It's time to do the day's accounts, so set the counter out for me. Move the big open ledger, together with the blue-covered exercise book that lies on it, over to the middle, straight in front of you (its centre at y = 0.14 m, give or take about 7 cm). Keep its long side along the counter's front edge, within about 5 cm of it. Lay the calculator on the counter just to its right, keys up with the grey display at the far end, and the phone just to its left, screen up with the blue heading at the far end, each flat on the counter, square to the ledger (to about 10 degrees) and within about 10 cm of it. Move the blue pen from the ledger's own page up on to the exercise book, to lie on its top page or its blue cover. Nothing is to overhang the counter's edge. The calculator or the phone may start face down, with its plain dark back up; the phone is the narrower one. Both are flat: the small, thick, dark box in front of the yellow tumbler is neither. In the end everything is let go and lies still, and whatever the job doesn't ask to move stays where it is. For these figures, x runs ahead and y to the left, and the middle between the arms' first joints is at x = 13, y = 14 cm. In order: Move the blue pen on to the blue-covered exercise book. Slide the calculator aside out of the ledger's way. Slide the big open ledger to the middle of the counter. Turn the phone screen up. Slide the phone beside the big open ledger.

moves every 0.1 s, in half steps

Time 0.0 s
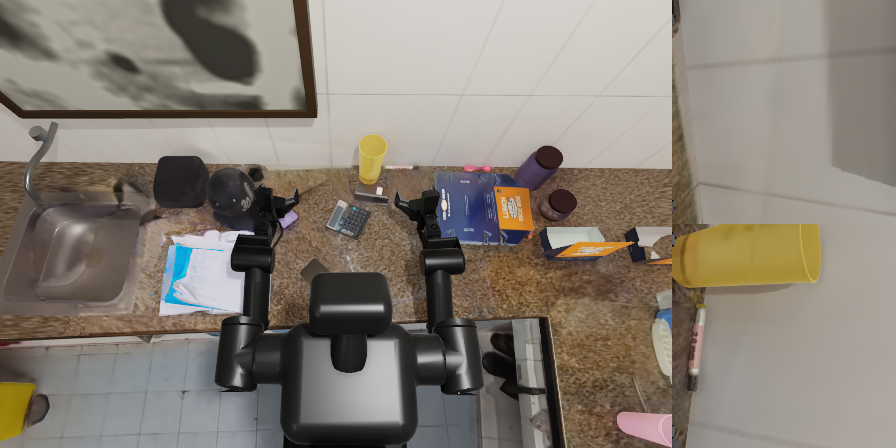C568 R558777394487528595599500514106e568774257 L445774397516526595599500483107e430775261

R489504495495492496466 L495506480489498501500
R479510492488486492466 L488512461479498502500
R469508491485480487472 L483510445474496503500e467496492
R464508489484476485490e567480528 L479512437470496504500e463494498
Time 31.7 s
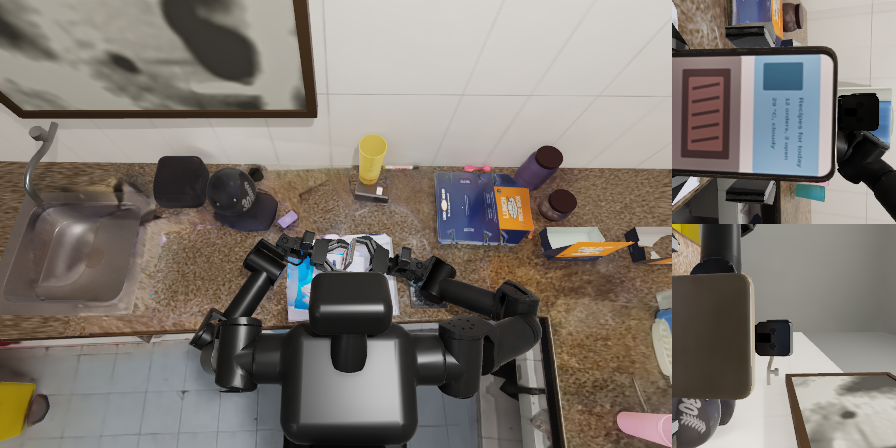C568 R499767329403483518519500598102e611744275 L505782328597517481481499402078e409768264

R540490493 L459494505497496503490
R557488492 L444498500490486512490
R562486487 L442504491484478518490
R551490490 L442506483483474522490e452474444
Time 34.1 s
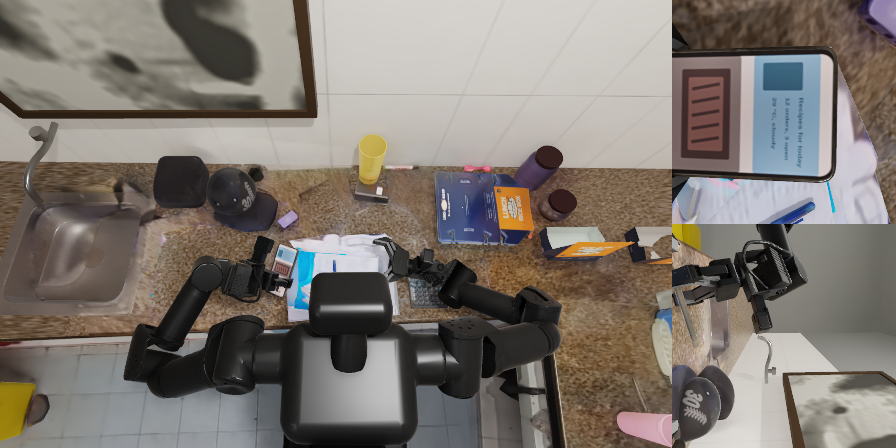C568 R513763326403483518518500598102e619736270 L447796318538590523588473461078e380744248

L449538481476476524490
L454534486479476523490
L453532488481474523490
L453532488481474522490
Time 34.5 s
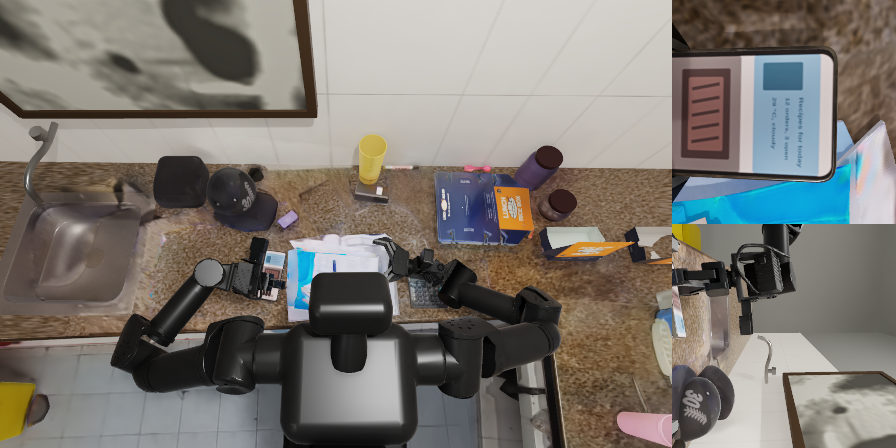C568 R513763326403483518518500598102e619736270 L436803314517598512598485484078e375737252

L455530489481474522490
L459532490484476520490
L467532492487480517490e494486519
L474528495490486514490e492484519
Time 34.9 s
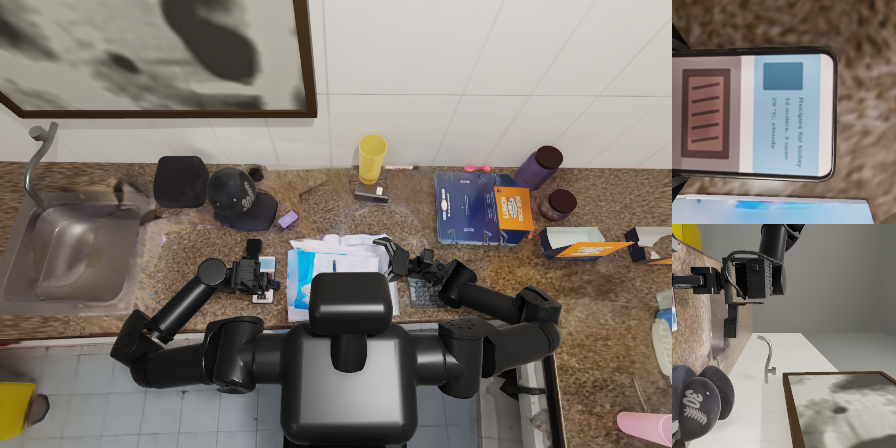C568 R513763326403483518518500598102e619736270 L429810312503600503600497501078e374735255

L480524498493494508490
L492522500
L496520501499498502490
L498516499e497492510
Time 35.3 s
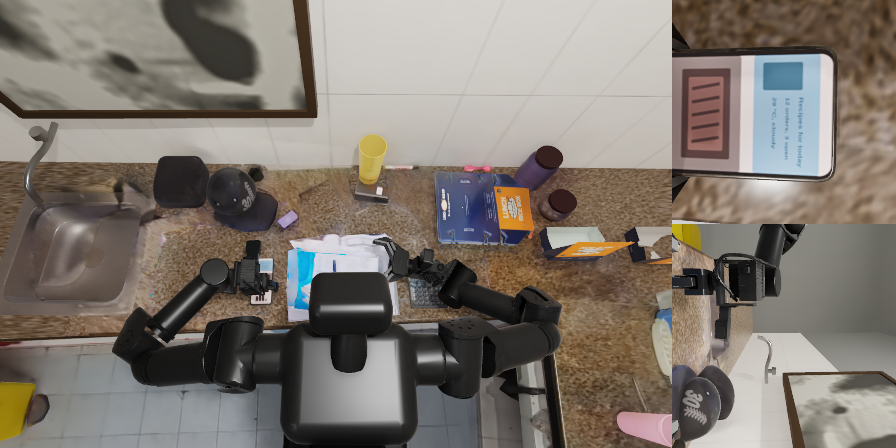C568 R513763326403483518518500598102e619736270 L427814312500600501600500504078e375736256

L498514499e495488511
L494512500
L498514501
L499514502
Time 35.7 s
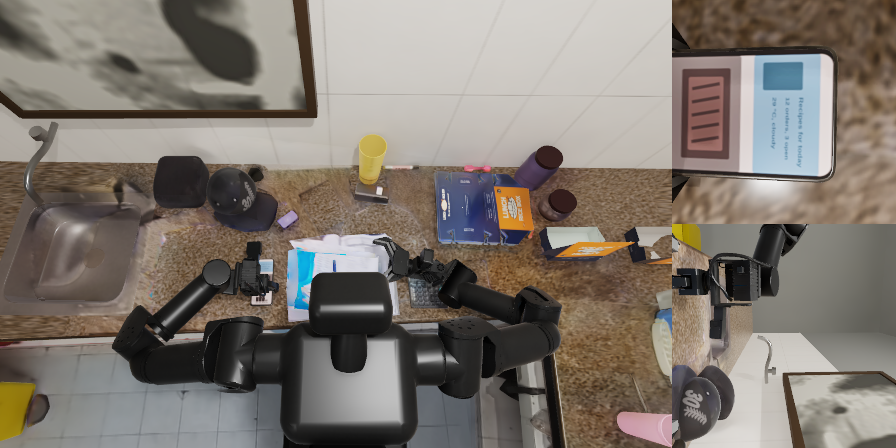C568 R513763326403483518518500598102e619736270 L426817312499600501600501504078e374735257

L500508500
Le496492505
hold
hold
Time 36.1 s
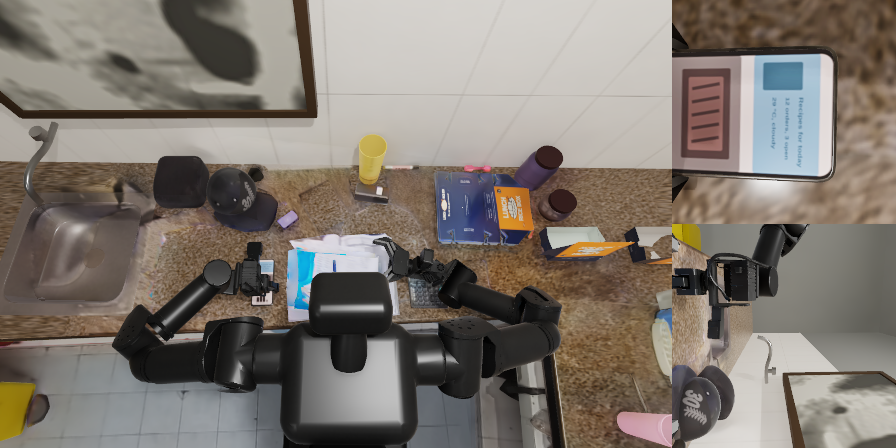C568 R513763326403483518518500598102e619736270 L427818312500600501600500504078e374735258

hold
hold
L498500499500498500524
L500500500500498500524
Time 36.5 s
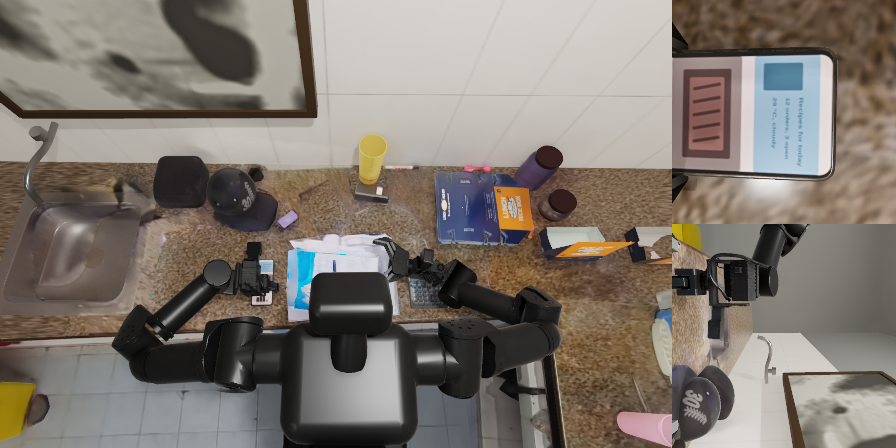C568 R513763326403483518518500598102e619736270 L426818312500600501600500504087e374734258

L500500500500500500522
L500500500500500500507
hold
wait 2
L500480500
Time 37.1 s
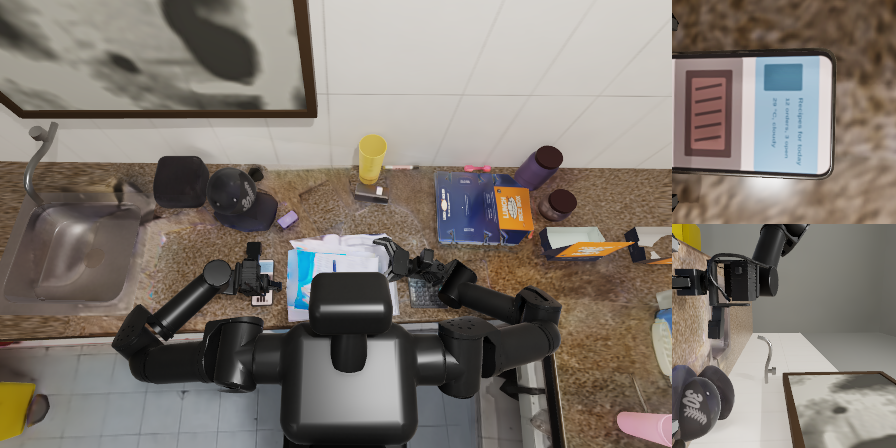C568 R513763326403483518518500598102e619736270 L427817312500600500600500505102e374733258

L500460500
L498432501499500502504
L496416501
L494412505e472414517
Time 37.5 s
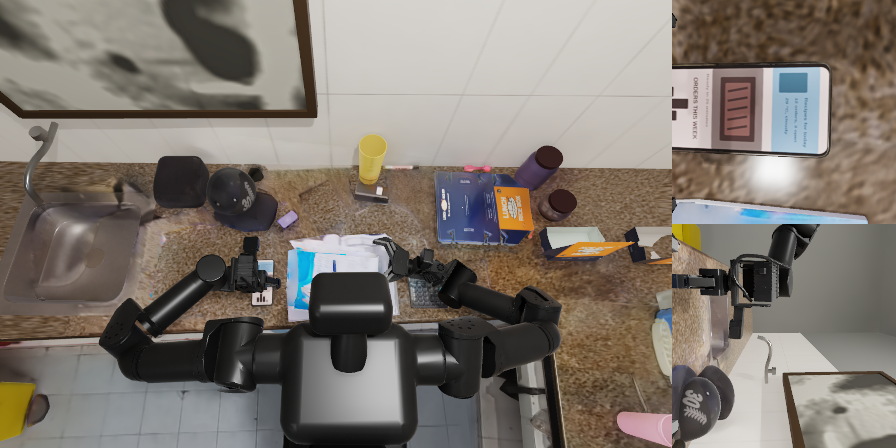C568 R513763326403483518518500598102e619736270 L427806312500600499600500505105e371727259

L494416505e475404520
L493450504
L494484505
hold
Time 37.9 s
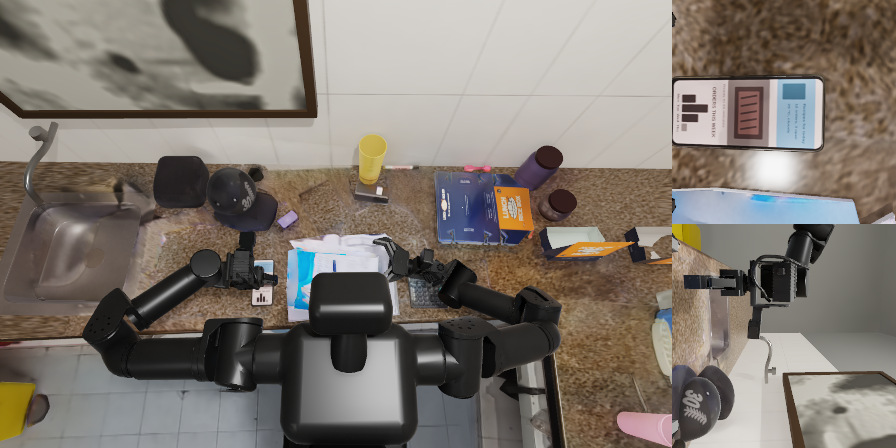C568 R513763326403483518518500598102e619736270 L426795312499600500600501505106e368715262

hold
hold
hold
hold
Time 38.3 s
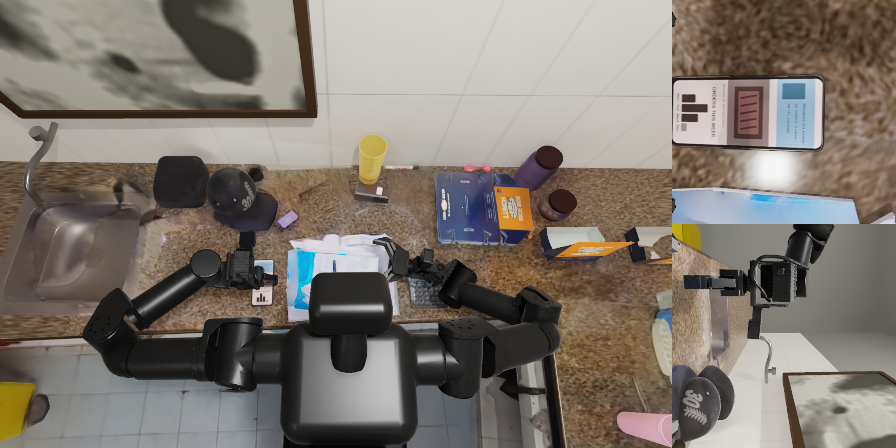C568 R513763326403483518518500598102e619736270 L426795312499600500600501505106e368715262

hold
hold
hold
hold
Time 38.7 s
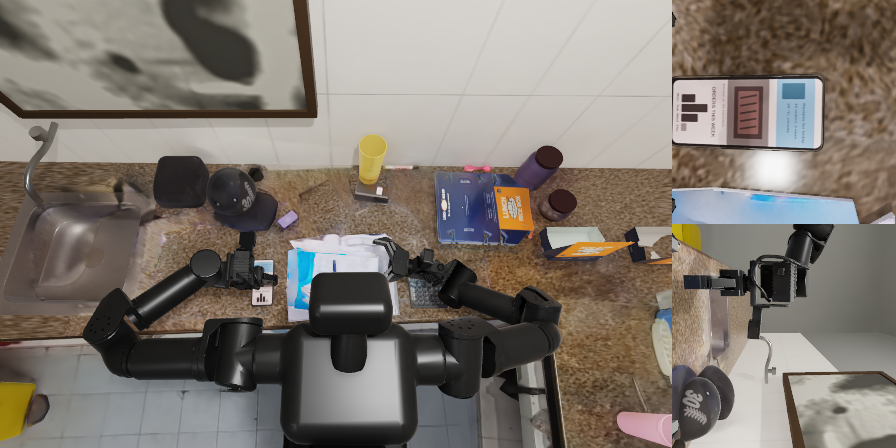C568 R513763326403483518518500598102e619736270 L426795312499600500600501505106e368715262

hold
hold
hold
hold
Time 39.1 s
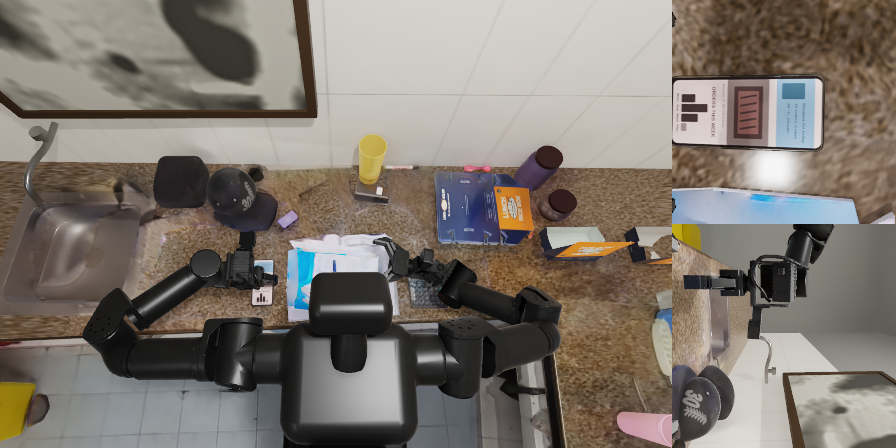C568 R513763326403483518518500598102e619736270 L426795312499600500600501505106e368715262

done
